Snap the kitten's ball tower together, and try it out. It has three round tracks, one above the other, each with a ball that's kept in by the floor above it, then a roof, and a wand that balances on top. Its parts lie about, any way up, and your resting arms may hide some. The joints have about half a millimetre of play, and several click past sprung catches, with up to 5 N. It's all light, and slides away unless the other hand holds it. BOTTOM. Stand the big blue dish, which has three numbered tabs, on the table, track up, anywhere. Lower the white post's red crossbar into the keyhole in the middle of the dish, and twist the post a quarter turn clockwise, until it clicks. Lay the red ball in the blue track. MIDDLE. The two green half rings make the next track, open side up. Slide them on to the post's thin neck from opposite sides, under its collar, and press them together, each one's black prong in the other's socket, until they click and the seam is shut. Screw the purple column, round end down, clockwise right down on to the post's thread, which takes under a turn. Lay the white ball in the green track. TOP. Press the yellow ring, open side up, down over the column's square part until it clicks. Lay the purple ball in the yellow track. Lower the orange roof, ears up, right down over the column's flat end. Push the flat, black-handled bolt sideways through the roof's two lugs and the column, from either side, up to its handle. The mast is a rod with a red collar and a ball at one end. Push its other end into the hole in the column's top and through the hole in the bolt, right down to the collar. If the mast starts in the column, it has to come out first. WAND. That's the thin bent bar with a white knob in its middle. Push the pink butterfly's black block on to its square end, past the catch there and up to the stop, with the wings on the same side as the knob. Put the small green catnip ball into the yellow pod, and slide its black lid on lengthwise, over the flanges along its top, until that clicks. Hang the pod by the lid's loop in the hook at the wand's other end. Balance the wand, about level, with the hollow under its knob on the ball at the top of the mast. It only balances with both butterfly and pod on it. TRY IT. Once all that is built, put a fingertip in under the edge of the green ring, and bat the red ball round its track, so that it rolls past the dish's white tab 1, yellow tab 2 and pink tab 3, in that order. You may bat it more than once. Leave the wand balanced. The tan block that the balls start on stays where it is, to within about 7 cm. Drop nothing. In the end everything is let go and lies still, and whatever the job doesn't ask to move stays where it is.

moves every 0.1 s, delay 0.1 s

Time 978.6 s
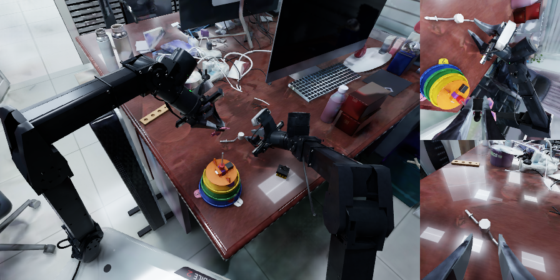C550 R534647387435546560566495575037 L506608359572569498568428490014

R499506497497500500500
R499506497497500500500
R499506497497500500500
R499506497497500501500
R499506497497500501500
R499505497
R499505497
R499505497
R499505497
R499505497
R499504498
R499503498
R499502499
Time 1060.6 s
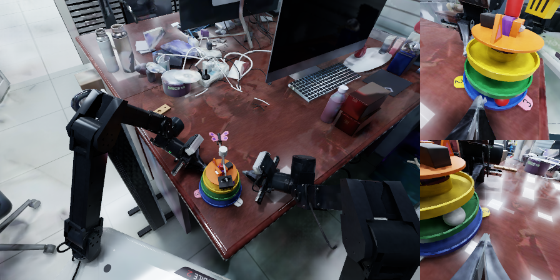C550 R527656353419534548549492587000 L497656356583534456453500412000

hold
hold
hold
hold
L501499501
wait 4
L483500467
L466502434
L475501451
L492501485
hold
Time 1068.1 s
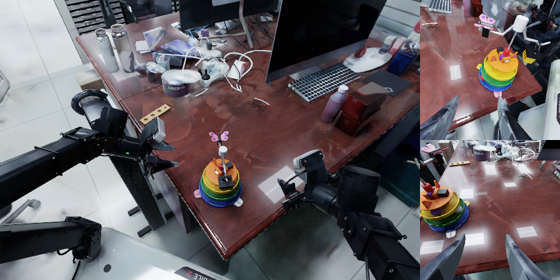C550 R552630333460549577589501546059 L473630350586549516522493403059

L500500503
L500499502
hold
hold
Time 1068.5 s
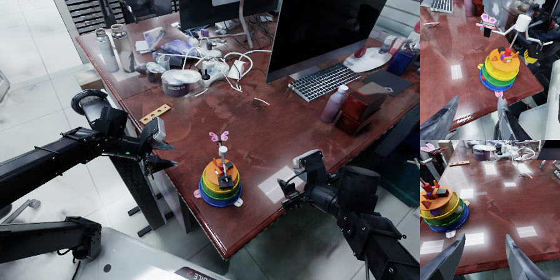C550 R552630333460549577589501545059 L473630350586549516522493403059

hold
hold
hold
hold
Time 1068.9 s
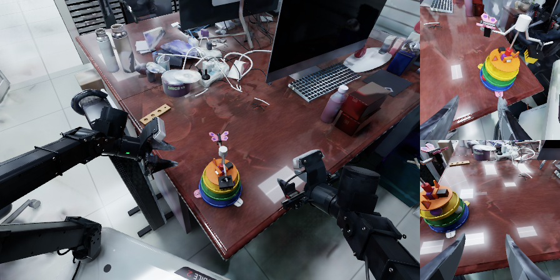C550 R552630333460549577589501545059 L473630350586549516523493403059

hold
hold
hold
hold
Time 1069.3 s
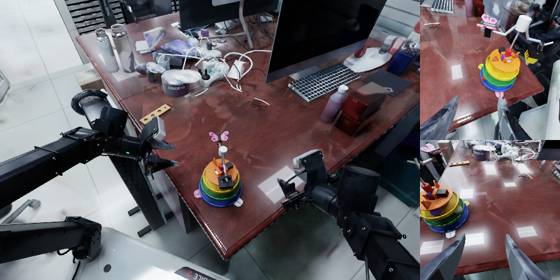C550 R552630333460549577589501545059 L473629351586549517523493403059

hold
hold
hold
hold
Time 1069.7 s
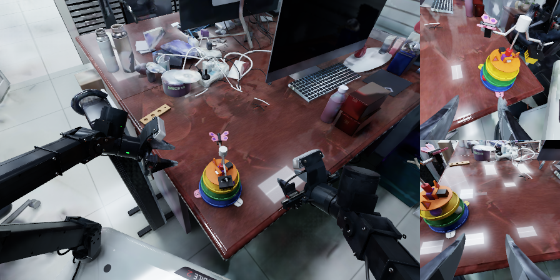C550 R552630333460549577589501545059 L473629351586549517523494403059

done
